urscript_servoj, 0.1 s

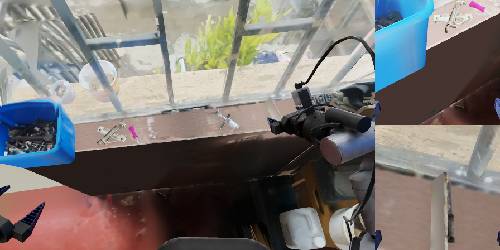R joints -30 -53 3 -102 -58 70 -90, 523 -296 64, 66 27 -71, 37 -93 -1, 103. L joints 66 51 69 -131 125 52 136, 244 413 180, 74 -31 -59, -39 -92 -1, 103. Camera 151 0 850, 39 2 -92, 0 -100 -2
servoj([-0.5220, -0.9209, 0.0544, -1.7740, -1.0077, 1.2171, -1.5736]) # right
rq_move(0) # right
servoj([1.1550, 0.8858, 1.2088, -2.2821, 2.1755, 0.8994, 2.3738]) # left
rq_move(0) # left

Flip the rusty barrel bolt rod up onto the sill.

servoj([-0.5220, -0.9209, 0.0544, -1.7731, -1.0077, 1.2163, -1.5743]) # right
rq_move(8) # right
